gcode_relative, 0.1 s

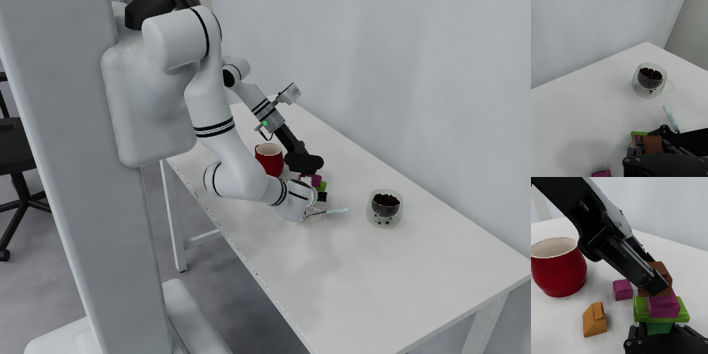R 392 -110 17, 63 54 -56, 66 -75 1, 31. L 387 -87 104, 36 -58 -73, -77 -63 12, 31. Camera -294 -915 780, 45 70 -56, 84 -55 0

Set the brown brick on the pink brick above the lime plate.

T1 G91 G1 X0.0 Y0.0 Z0.0 A0.0 B0.0 C0.0 S18.9
T2 G91 G1 X1.4 Y0.6 Z-1.2 A0.0 B0.0 C0.2 S18.1
